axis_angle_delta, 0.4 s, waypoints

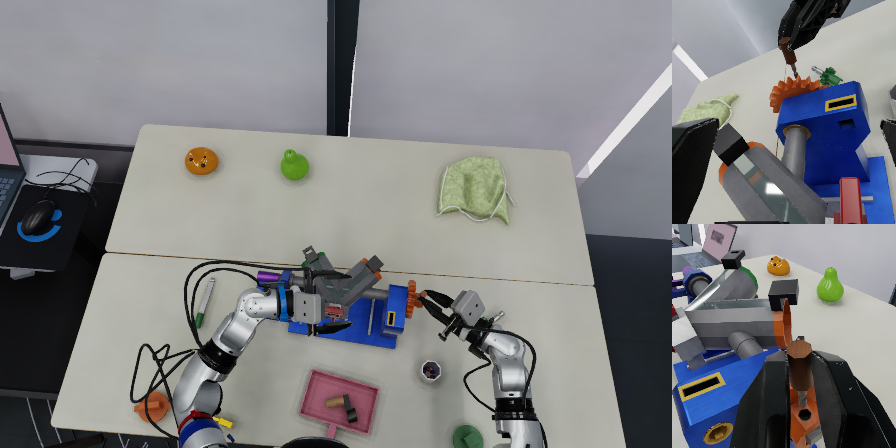R 366 -174 211, 60 78 -16, 80 -61 2, 12. L 340 -23 239, 19 -95 -24, -88 -6 -47, 81. Camera 39 -18 1109, 47 3 -88, 6 -100 0

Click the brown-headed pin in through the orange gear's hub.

right position: 0.1 -0.2 -1.8; rotation: -0.10 0.92 -0.38 0.9; gripper: 0.0
left position: -0.1 0.0 0.1; rotation: -0.69 0.49 -0.53 0.3; gripper: 8.2
